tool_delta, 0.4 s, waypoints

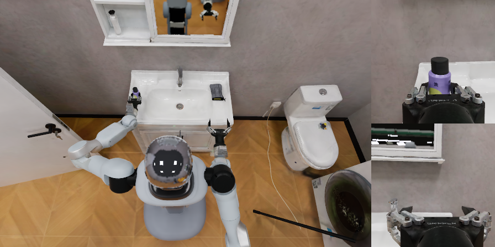R 221 1044 572, 3 -2 100, 100 -2 -3, 101. L -341 1215 876, 0 22 97, 100 0 0, 44. Camera 1269, 2 89 45, 100 -2 0

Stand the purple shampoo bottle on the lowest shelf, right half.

L661515479499502499456
